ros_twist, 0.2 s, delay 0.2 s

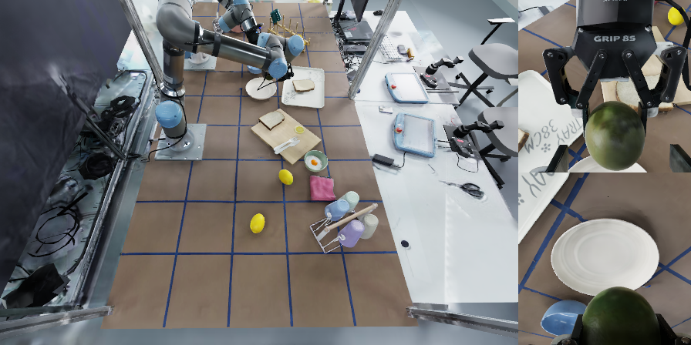R 482 -31 187, -34 47 -82, -81 -58 0, 62. L 458 2 230, 41 -58 -71, -82 -58 0, 88. Camera 423 -1126 1010, 1 49 -87, 100 0 1

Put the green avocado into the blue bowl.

right_twist: {linear: {x: 0.001, y: 0.001, z: 0.002}, angular: {x: 0.00, y: 0.00, z: 0.00}}
right_gripper: {position: 0.021}
left_twist: {linear: {x: 0.011, y: -0.014, z: -0.016}, angular: {x: 0.00, y: 0.00, z: 0.00}}
left_gripper: {position: 0.088}
